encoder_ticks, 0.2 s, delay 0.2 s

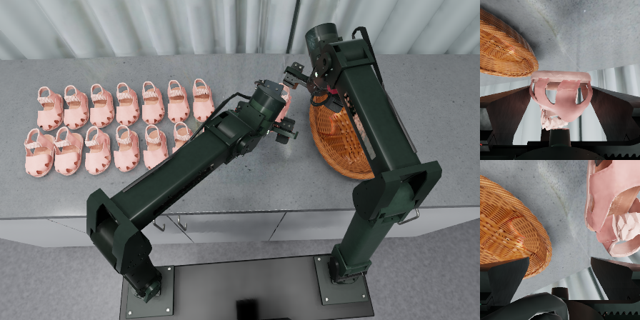R joints 8 107 109 -69 7 41, 431 -201 217, 39 -6 -92, 52 84 16, 83. L joints -47 103 91 -34 -12 -13, 365 -83 210, 61 -36 -71, 48 87 -3, 68. Camera -23 17 823, 41 -3 -91, -7 -100 0
2140,3262,3286,1261,2126,2519,83,1515,3224,3081,1657,1914,1896,68

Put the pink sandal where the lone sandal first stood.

2027,3128,3071,1422,2060,2229,84,1388,3251,3091,1577,1660,1644,62
